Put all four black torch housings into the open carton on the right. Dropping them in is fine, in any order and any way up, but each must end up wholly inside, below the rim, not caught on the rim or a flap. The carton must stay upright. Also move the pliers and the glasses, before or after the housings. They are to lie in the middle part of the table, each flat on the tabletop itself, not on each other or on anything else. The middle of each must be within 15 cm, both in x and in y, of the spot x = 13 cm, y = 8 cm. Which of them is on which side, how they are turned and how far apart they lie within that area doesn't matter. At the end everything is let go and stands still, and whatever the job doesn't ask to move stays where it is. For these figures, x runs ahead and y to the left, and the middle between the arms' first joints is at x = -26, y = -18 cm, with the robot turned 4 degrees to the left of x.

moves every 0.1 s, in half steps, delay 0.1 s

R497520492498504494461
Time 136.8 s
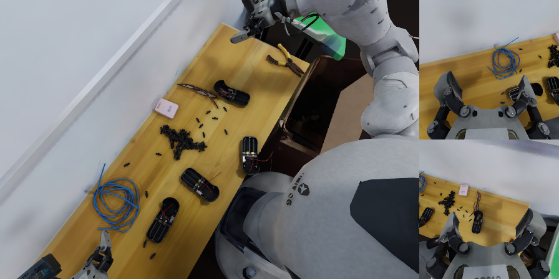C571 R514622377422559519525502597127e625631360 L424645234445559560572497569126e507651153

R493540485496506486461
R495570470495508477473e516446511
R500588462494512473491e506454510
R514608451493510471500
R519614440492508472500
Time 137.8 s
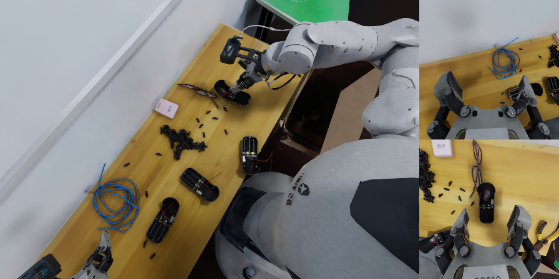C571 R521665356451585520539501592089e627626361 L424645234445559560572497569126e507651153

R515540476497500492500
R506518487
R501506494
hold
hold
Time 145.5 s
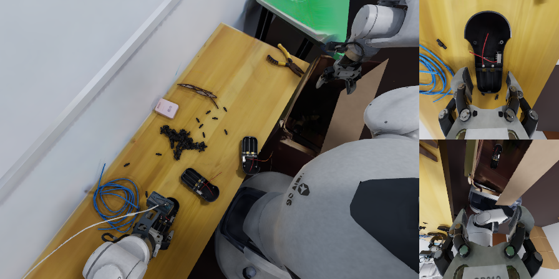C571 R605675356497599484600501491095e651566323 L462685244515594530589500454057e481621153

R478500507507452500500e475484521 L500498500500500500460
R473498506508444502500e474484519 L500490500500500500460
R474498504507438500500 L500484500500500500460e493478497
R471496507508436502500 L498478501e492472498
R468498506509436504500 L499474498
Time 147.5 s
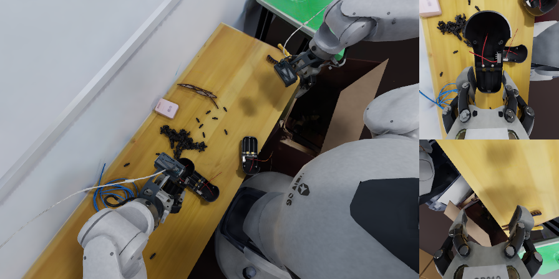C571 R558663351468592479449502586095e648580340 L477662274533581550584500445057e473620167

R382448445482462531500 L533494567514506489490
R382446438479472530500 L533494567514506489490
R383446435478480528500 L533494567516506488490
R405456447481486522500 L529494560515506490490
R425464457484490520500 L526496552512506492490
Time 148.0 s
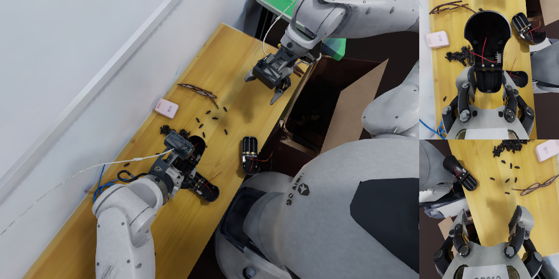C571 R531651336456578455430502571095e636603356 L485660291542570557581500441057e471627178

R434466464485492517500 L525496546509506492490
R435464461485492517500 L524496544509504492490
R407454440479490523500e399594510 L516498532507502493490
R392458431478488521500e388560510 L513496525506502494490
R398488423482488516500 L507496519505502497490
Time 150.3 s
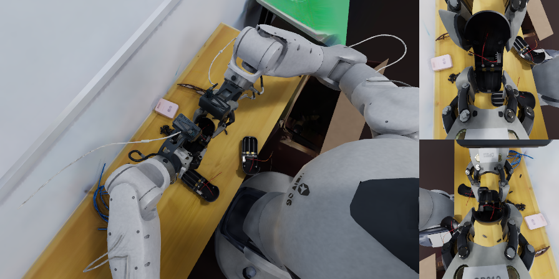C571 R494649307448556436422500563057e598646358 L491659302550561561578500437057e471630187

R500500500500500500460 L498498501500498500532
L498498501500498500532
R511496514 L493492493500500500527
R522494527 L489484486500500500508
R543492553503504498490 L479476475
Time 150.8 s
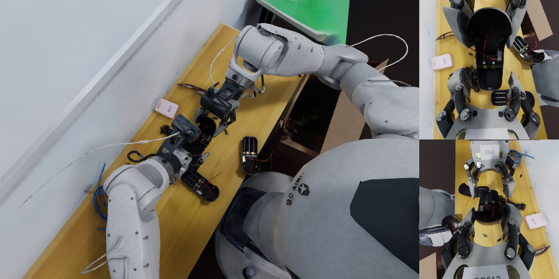C571 R496649309449556435422501563057e603642359 L489658301550561561578499438087e471629185

R561490566504506495490 L476470470
R584492587516516488490 L468466461e492464465
R600494593523526480490e624390511 L464462454499496503500e494460457
R610496591531534471490e625368499 L452466440498488504500
R614500586533538462490 L447468432497484502500
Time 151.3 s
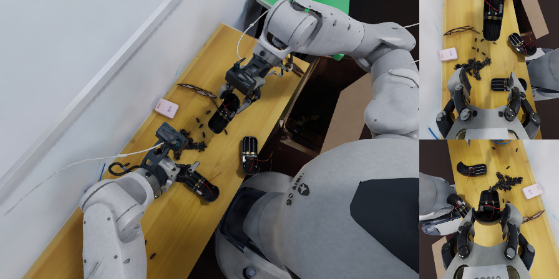C571 R518647330448572453434502575057e624624361 L481650290547562563580499440087e471621174

R615500580531540459490 L440476424497478502500
R614498582530542457490 L441482422498474504500
R615498580527540457490 L444488420497472502500
R613496577522540457490e544382443 L444490420497472502500
R618500577517544456490e535376435 L444490420497472502500
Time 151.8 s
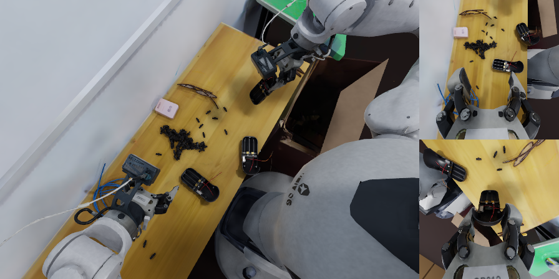C571 R547647350470595488466502594057e642596352 L466645271531564570591500460087e477612155

R624506575513546454490 L444492420496472500500
R629510567507548455490 L444492420494470502500
R632514558503550460490e503412438 L441492419494470502500
R635526540499552469490e510414420 L444490420496472500500
R639534525499556477490 L441490419496470500500
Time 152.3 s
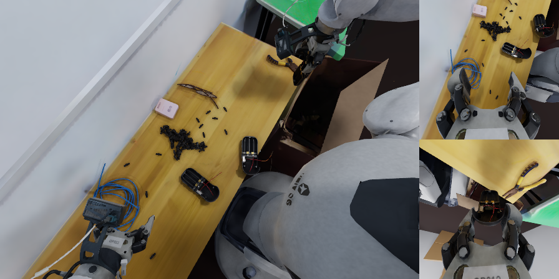C571 R579650365503600499509501600057e648574335 L452642250513567573599500483087e489601140

R628552496498554494490 L440492417496470500500
R614564477502548506490e538472393 L441492419496470500500
R603588475501538509490e530486417 L449494428494474499500
R597606485502530506490 L456494438494478499500
R569604494499520506490 L463498450497482499500
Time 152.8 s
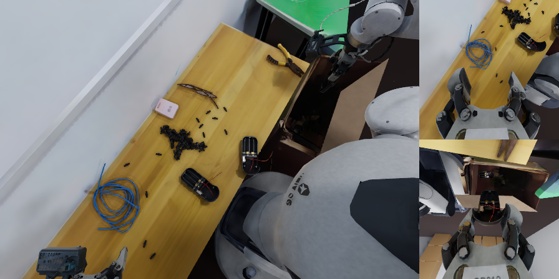C571 R606669365501600500544500590057e654568318 L439639232496570572600500507087e498591134

R550590501497512502490 L469498456497484499500
R530564507 L478500466497488499500
R520544506 L481500474497490499500e511480498
R509522504 L491502487e504484500
R503508501 L497502495
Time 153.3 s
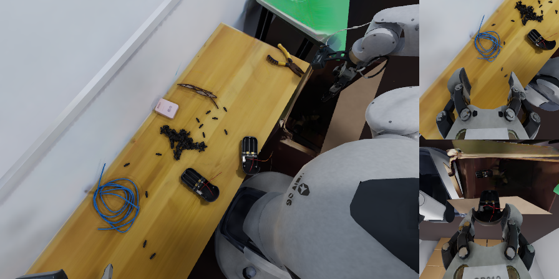C571 R614683365499600499549502587057e656571321 L434639225489571570599500516087e502588132

hold
hold
hold
R501500502502500499540
R501500502502500499540
R491476494500498500534
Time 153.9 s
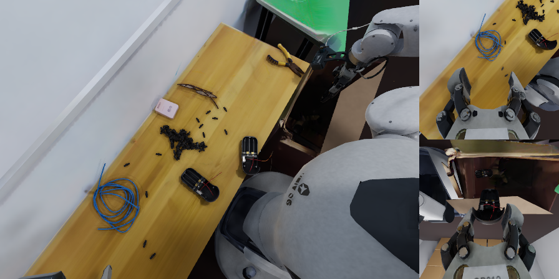C571 R614683366500600499549501587081e656571320 L434639225489571570599499517087e502587132

R484454489500498500515
R470422483
R462400477
R469414484
R479440492
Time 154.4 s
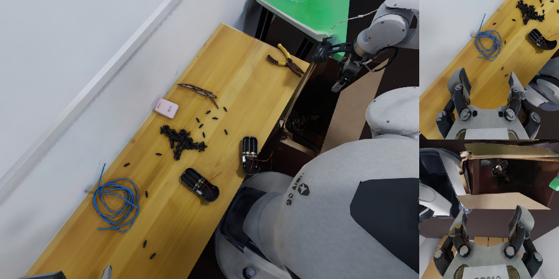C571 R608666361500600498549501587095e656567313 L434639225489571570599499517087e502587132

R490472495
R496490498
hold
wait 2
R498498504e498498501
R490494518507494500500e493492504
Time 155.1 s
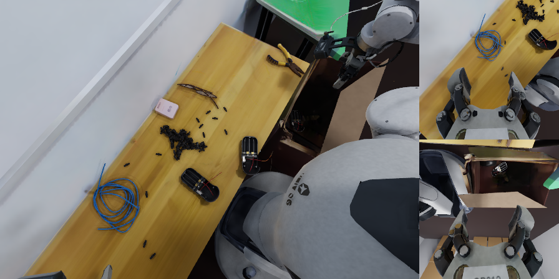C571 R606662360500600499548501588095e655565310 L434639225489571570599499517087e502587132

R480490536514484500500e485486510
R467484552520476502500e476478515
R452478562524468504500e468472520
R432474565525458503500e461468528
R413472560525452503500e452466533
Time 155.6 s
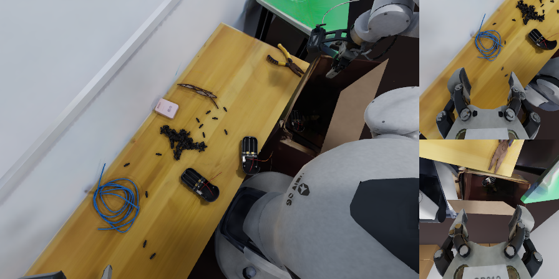C571 R596657373495598517526485595095e649560314 L434639225489571570599499517087e502587132

R393474547523444507500e445466537
R375478528519436507500e439466539
R362484503513430506500e433470543
R352494473507426507500e428474546
R352506440498422508500e423480547
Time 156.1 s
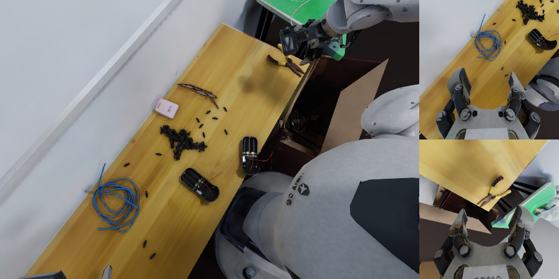C571 R563652378474594523472470591095e634553324 L434639225489571570599499517087e502587132

R362516410489422505500e420486549
R377522386481424503500e420492549
R396526367476426503500e421500548
R422526355472428501500e425506546
R446524349467432497500e425512543
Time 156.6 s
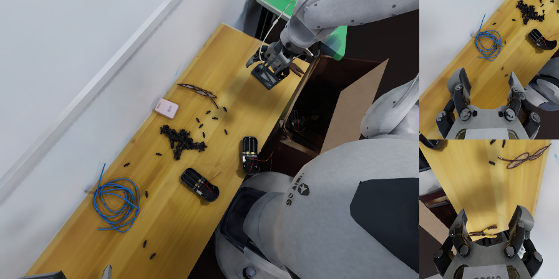C571 R534657348466593485421480557095e615551335 L434639225489571570599499517087e502587132

R466518353466440495500e429516541
R483512362465446494500e435520536
R495504373467452493500e443522534
R504500391470460493500e452522528
R508496409473468496500e460520523
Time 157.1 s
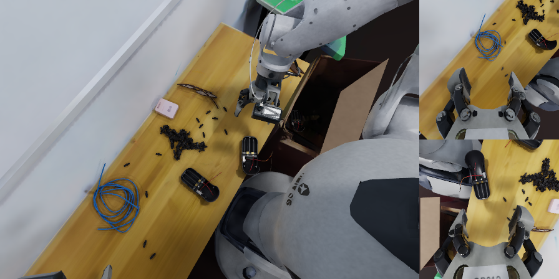C571 R530658314487584447402496518095e600555343 L434639225489571570599499517087e502587132

R511494431478474495500e469518518
R509494451485482495500e476514515
R504496473491490496500e487510509
R502498489494496499500e493504504
hold
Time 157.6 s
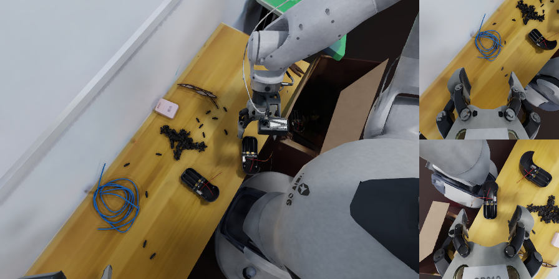C571 R532657303498577436400501505095e594558346 L434639225489571570599499517087e502587132

hold
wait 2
R498522501501500502493
R497540502503500501493
R501558502501500497495e453510501
R499566503e444514502
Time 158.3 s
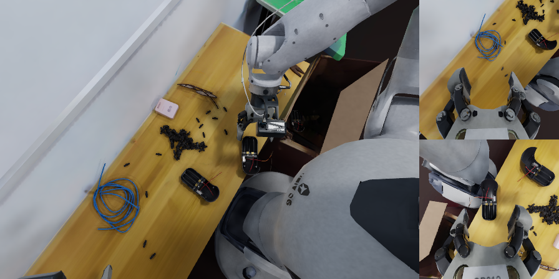C571 R531664303497577436400500505089e590560348 L434639225489571570599499517087e502587132

R502568496
R502566489
R504562483
R501560483
R501544487
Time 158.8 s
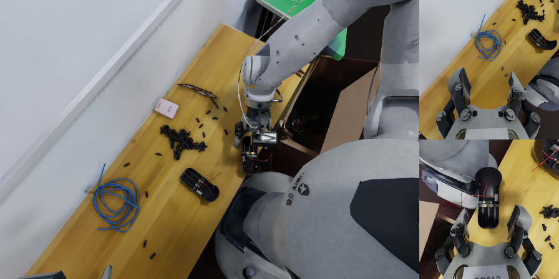C571 R531680302497577436400500505089e579566350 L434639225489571570599499517087e502587132

R502530492
R500514496
R499506498
hold
hold
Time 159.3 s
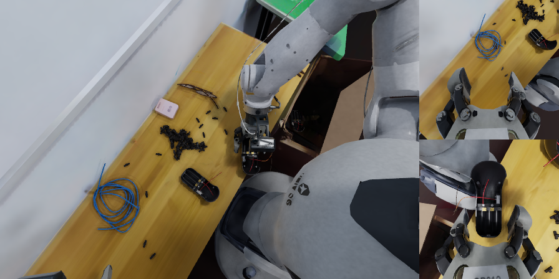C571 R532684301498577436400501505089e576569351 L434639225489571570599499517087e502587132

hold
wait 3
R500500500501500502460
R500498500501500502460
R502498499500500500460
R502498499500500500460
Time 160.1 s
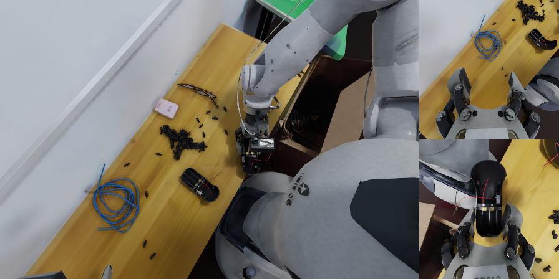C571 R531684301497577437400500505057e577568350 L434639225489571570599499517087e502587132

R502482499500500500460
R502464499500500500460
R501430502500502500460
R503406505
R541424538507506503490
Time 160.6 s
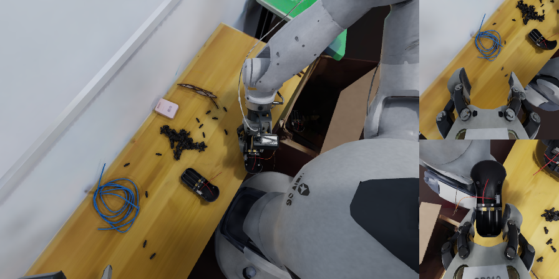C571 R532672301498577436400502505057e585563348 L434639225489571570599499517087e502587132

R580456570513512501490
R606496584513516499490
R610520586514516500490e602484478
R614530586513518499490e582484469
R615530590517518496490
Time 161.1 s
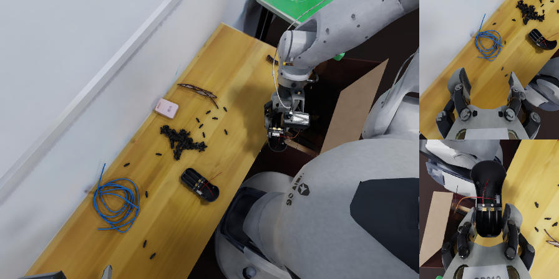C571 R557671321493585447401501515057e609555343 L434639225489571570599499517087e502587132

R613528592517520496490
R614524589517522496490
R614518593520524494490
R615514598522526493490
R616514599523526492490
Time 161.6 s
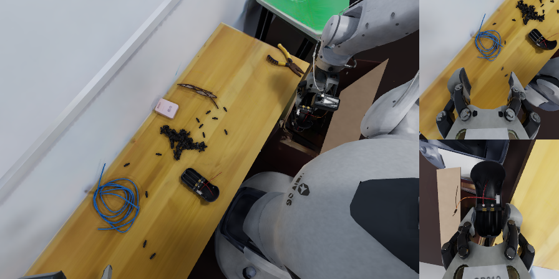C571 R586677344489593464405501531057e622553336 L434639225489571570599499517087e502587132

R617514598524528489490
R610540591521524492490
R605568583516520492490
R578584555508512495490
R556584535505506497490
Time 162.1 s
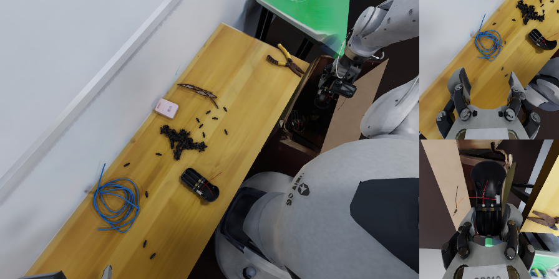C571 R611689366491598482412501547057e626557338 L434639225489571570599499517087e502587132

R531564518
R521544510
R509522506
R504508502
hold
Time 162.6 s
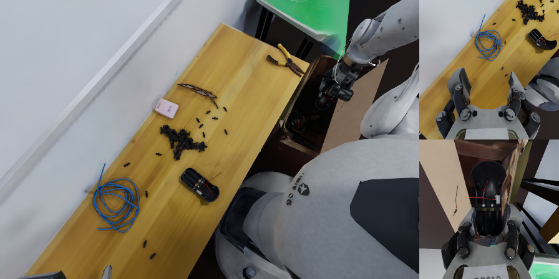C571 R616698368491598482412501548057e629565345 L434639225489571570599499517087e502587132

hold
hold
R500500500500500500540
R500500500500500500540
R492478495500500500534
R484456489500500500515
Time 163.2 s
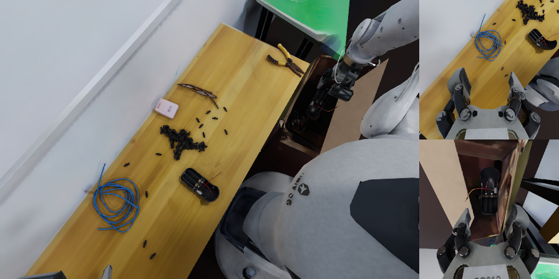C571 R616697368491598482412501548093e628562343 L434639225489571570599499517087e502587132

R469422482
R459398474
R465414479
R476442485
R487474491
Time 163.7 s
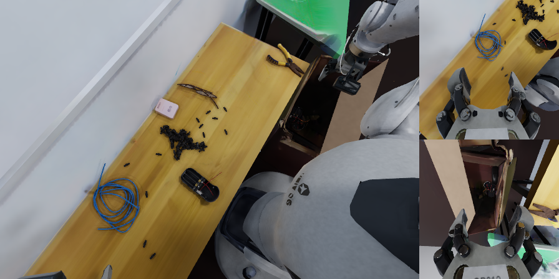C571 R609678363491598482412501548095e624552332 L434639225489571570599499517087e502587132

R493490497
R496498498
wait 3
L502498506503500498500e498502501
L507490529511500495500e492510503
L513482558522498490500e484522505
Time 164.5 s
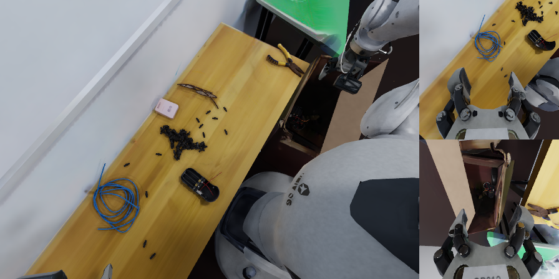C571 R608677363491598483412501548095e623550330 L434638227490569572599497517087e500589133

L523470588532498484500e475530509
L532458613538498478500e466536517
L542444632542498473500e457540525
L557432644545500466500e449540535
L571424652542504461500e441534545
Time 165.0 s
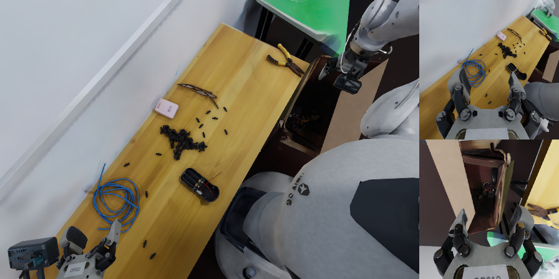C571 R608677363491598483412501548095e623550330 L443626256499541591594470515087e491596139

L584422653537506457500e433526559
L601424654529510456500e429512571
L617438646514512455500e430496583
L634456635502514458500e433478592
L649480621488514463500e442460599
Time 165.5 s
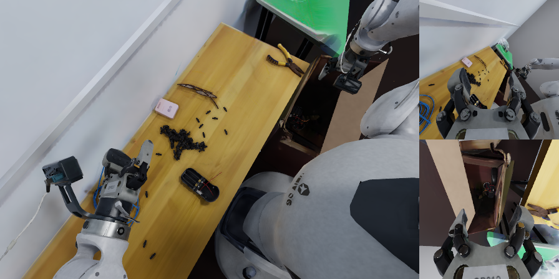C571 R608677363491598483412501548095e623550330 L468609294516518597573432500087e476597156

L654514601473512470500e452442604
L654548575461510480500e467424604
L640580544450506492500e482410602
L616606511440502503500e499400598
L584622479438496514500e518396591
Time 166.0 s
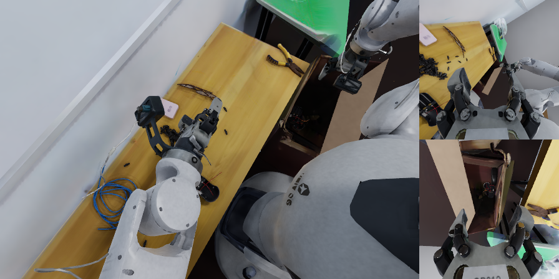C571 R608677363491598483412501548095e623550330 L503623310525549584560424526087e469580181

L547630451437492524500e531396582
L510626427437486531500e544400572
L476610411440482536500e554406563
L454588401447482539500e559414552
L436564401453480537500e562426541
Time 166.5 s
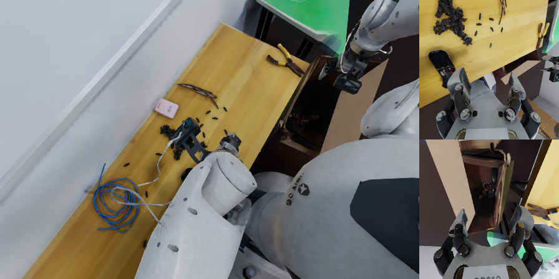C571 R608677363491598483412501548095e623550330 L505652291499588547567466566087e478558199

L434542407460482535500e557440533
L438524421467484530500e548454524
L451512439476488522500e537468517
L468504466488492515500e523480509
L486500485495496508500e509492504
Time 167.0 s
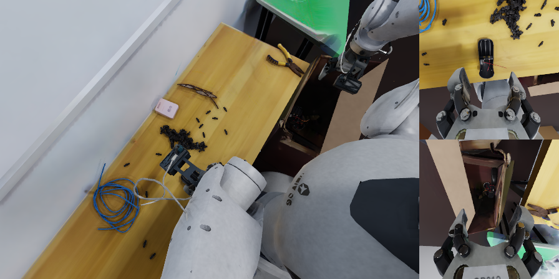C571 R608677363491598483412501548095e623550330 L493659274474594522561499579087e488547205

L496500498
hold
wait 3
L500520500
L500540500502502499500
L501560497e500512545
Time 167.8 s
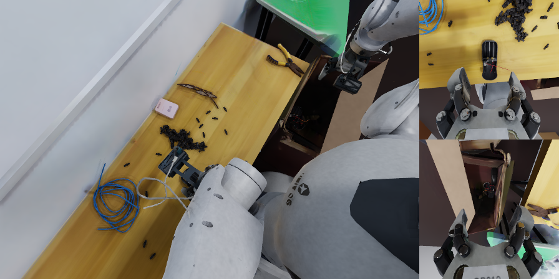C571 R608677363491598483412501548095e623550330 L492662274473594522561499579087e488548209

L501568494e502516556
L495570496
L494570499
L494568502
L496568500
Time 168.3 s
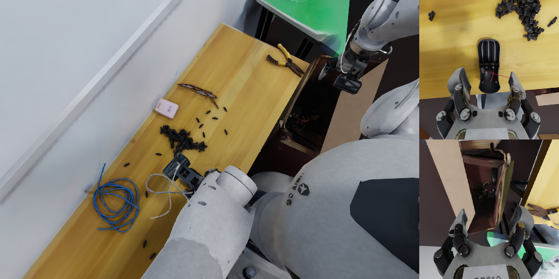C571 R608677363491598483412501548095e623550330 L491678274473594522562499579087e486554219

L497550502
L497534499
L498516501
L500506500
hold
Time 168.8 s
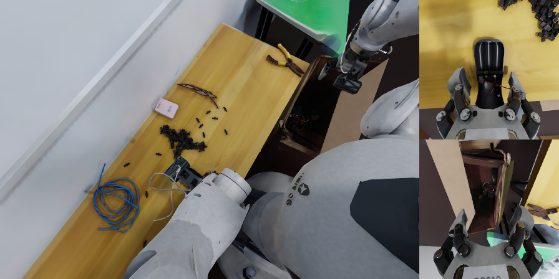C571 R608677363491598483412500548095e623550330 L491686274473594522562500579087e484560225

hold
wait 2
R485494495497500502500 L500500500499500498460
R470486491492502503500 L500500500499500498460
R453480490490502506500 L498498501500500500460
R444476491490502506500 L499500498500500500460
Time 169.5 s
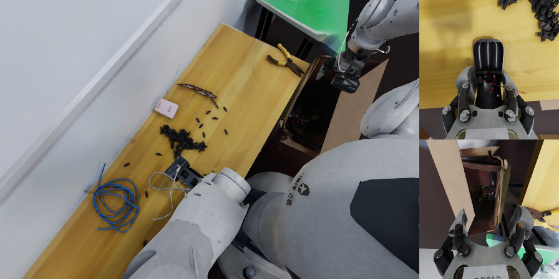C571 R602675361488597478413501550095e623550330 L491686275474594521562499579056e484559224

R433470488488502508500 L499482498500500500460
R424466485485502510500 L500466500500500500460
R415462483483504511500 L500430504501502502490
R410462482483504511500 L500406504501504502490
R406462479481504512500 L504410533510528508490
